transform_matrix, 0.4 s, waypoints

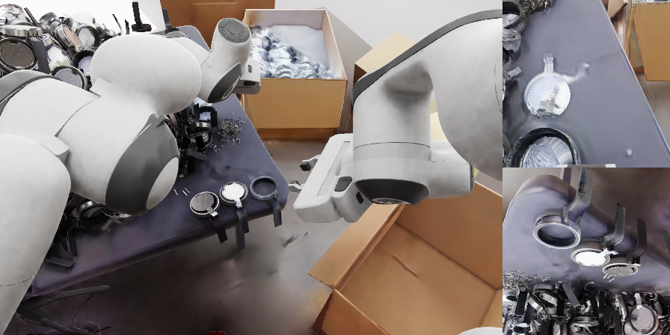R 421 -116 185, 37 73 -57, -89 46 0, 44. L 783 77 97, 39 20 -90, 13 -98 -16, 0. Camera 32 -32 696, 62 2 -78, 2 -100 -1
right matrix: -0.266 -0.888 0.374 0.421 -0.509 0.459 0.728 -0.116 -0.819 0.004 -0.574 0.185; gripper: 0.044
left matrix: 0.911 0.128 0.392 0.783 0.053 -0.979 0.196 0.077 0.408 -0.158 -0.899 0.097; gripper: 0.000

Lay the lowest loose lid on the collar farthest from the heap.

right matrix: -0.267 -0.888 0.374 0.421 -0.508 0.460 0.728 -0.117 -0.819 0.004 -0.574 0.185; gripper: 0.045
left matrix: 0.861 -0.036 0.507 0.832 -0.213 -0.931 0.296 0.114 0.461 -0.363 -0.810 0.065
